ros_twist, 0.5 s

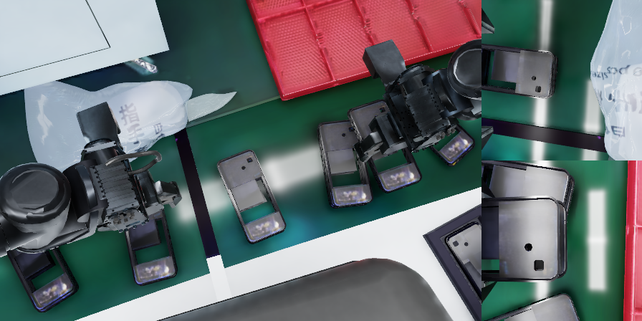R 336 -316 65, 0 1 -100, 7 -100 -1, 73. L 327 113 113, 0 0 -100, 11 -99 0, 92. Camera 145 0 907, 27 -8 -96, -27 -96 0

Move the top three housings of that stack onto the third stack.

right_twist: {linear: {x: -0.002, y: -0.145, z: -0.018}, angular: {x: 0.00, y: 0.01, z: 0.41}}
right_gripper: {position: 0.051}
left_twist: {linear: {x: 0.000, y: 0.000, z: 0.000}, angular: {x: 0.00, y: 0.00, z: 0.00}}
left_gripper: {position: 0.092}
